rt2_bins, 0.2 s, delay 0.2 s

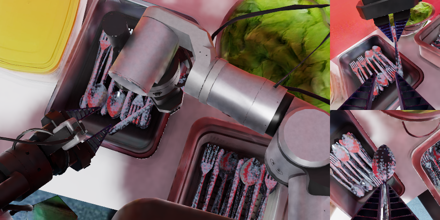R 363 69 165, 6 -9 -99, -64 -76 3, 13. L 288 169 180, 73 -51 -45, -64 -75 -19, 40. Camera 139 2 1130, 20 5 -98, 25 -97 0

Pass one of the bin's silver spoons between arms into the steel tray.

0 130 130 128 129 127 124 255 128 127 127 129 129 127 155
